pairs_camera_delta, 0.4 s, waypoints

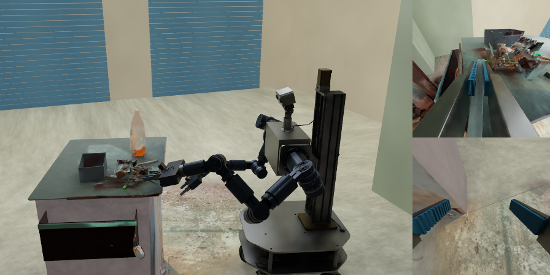R -163 357 2727, -75 64 17, -4 -30 95, 92. L -254 174 1733, -94 21 25, 17 -34 92, 9. Base. Camera 820, 0 -94 -34

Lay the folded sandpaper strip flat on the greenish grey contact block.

R: position x=+0 y=+0 z=+0 rotation rx=+0.0 ry=+0.0 rz=-0.1 | L: position x=+7 y=-24 z=-4 rotation rx=+0.1 ry=+0.3 rz=+0.1 grip=-9 | base forward=+0 left=+0 turn_left=+0.0
